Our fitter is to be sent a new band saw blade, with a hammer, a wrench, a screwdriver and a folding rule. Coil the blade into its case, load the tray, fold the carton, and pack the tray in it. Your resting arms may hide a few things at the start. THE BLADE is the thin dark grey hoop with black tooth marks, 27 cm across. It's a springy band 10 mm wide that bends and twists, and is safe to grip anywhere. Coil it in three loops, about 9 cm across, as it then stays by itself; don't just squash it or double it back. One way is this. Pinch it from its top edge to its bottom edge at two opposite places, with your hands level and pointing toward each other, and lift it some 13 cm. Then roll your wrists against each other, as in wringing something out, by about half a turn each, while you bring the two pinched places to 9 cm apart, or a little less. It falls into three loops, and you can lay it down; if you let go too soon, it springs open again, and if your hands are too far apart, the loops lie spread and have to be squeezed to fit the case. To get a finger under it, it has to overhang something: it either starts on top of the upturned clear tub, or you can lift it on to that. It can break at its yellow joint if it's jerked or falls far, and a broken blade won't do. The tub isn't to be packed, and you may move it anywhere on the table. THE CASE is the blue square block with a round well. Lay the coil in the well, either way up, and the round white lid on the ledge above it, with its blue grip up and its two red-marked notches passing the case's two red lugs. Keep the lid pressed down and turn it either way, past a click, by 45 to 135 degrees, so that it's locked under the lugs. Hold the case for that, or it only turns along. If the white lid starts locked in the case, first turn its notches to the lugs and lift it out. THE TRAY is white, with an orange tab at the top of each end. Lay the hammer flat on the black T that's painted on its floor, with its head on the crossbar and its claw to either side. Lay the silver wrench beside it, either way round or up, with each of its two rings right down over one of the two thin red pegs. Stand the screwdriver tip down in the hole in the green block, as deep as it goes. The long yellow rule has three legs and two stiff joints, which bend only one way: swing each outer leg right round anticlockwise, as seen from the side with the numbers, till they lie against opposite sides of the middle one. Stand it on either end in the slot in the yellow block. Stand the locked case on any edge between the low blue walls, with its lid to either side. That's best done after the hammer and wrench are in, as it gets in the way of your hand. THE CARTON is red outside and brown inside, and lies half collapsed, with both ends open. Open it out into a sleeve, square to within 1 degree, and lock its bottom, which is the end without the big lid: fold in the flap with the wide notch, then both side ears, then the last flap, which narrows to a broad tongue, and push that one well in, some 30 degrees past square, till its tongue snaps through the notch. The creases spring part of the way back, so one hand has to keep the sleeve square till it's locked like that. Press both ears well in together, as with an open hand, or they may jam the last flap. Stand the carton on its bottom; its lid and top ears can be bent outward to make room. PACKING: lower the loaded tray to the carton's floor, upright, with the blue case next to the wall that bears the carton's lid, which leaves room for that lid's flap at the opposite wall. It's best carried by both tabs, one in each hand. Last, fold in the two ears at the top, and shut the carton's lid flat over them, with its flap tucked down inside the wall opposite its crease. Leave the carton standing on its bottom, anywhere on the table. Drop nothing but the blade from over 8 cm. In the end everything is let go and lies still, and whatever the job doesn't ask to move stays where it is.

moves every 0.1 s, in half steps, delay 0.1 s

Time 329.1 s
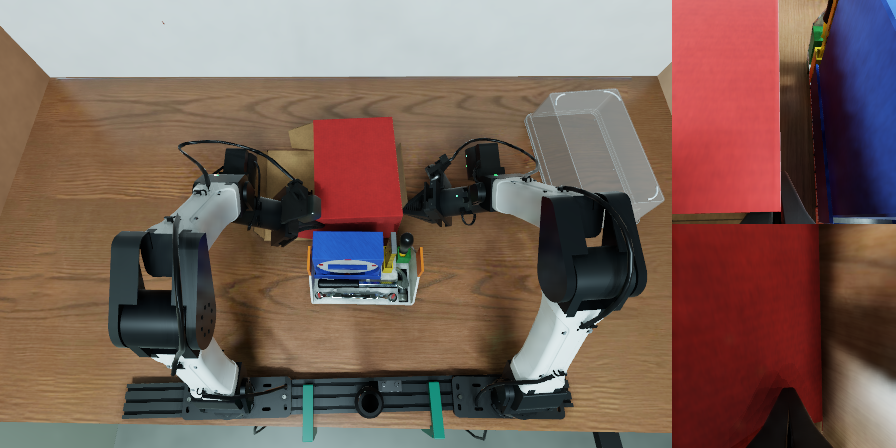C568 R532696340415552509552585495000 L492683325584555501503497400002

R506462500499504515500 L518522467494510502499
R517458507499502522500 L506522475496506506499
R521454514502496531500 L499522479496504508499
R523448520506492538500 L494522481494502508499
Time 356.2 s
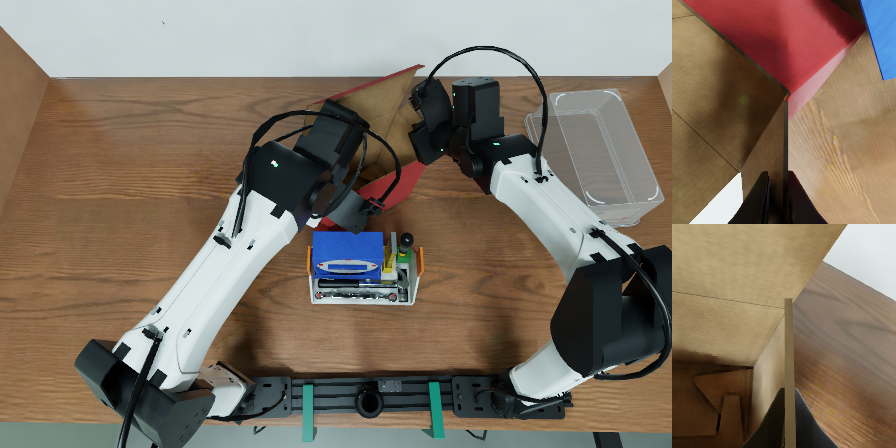C568 R536661367467566568584489553002 L489644327497588547455541421010

R557494431501580496499 L437444525547350400490
R545492426502578499499 L456448527547346388488
R528490419504572505499 L477452525545348374488
R513486424506560506499 L501462521541356364495
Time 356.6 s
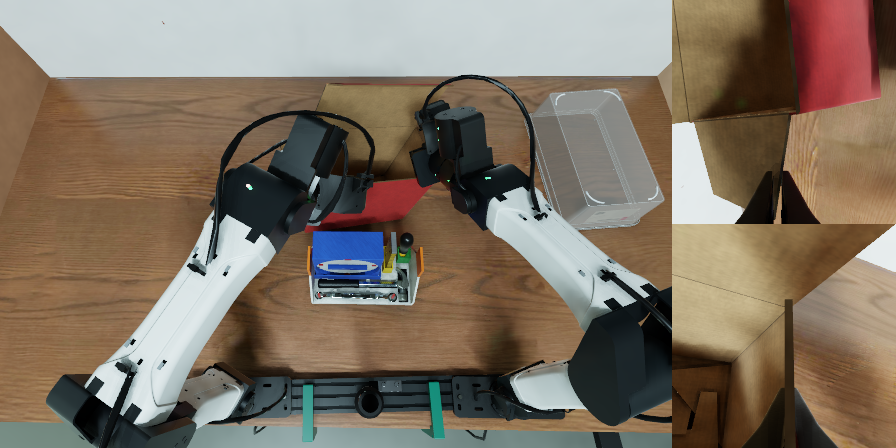C568 R541662356492568573595483526002 L487641330501581558503558419002

R512488429506546504499 L509468514534370367500
R500500500500500500499 L500500500500500500500
R500500500500500500499 L500500500500500500500
L494486513508502504500
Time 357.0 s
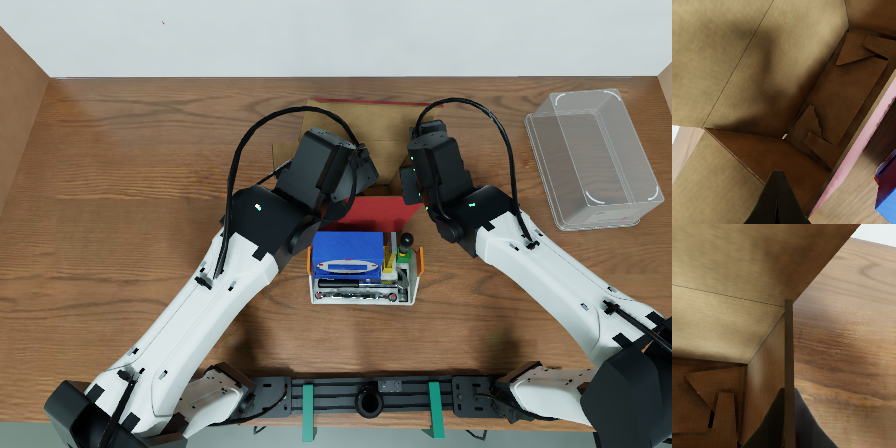C568 R538661347500567574598485514002 L493645330510578562543553427000

L485462518518480485500
L470464510514476491500
L465464509515474493500
L463464510515474493500
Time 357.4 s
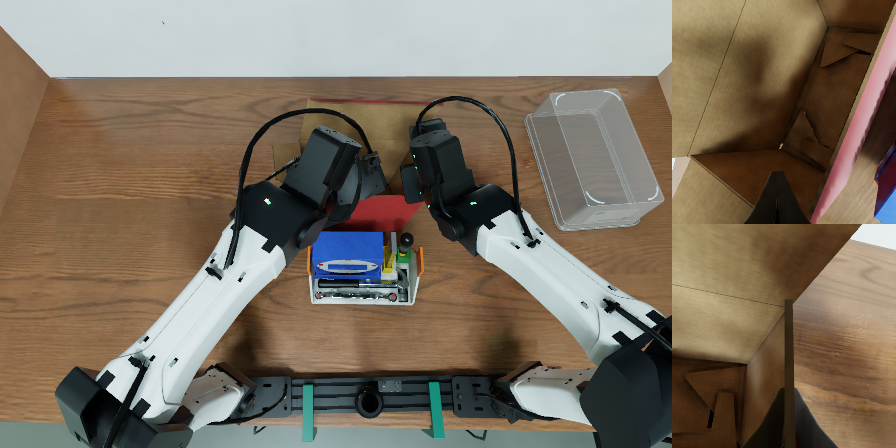C568 R538661348499567574598485515002 L496646331513578561537553424000

L461464511515474493500
L462464513515474493500
L461464511515474493500
L462464513515474493500
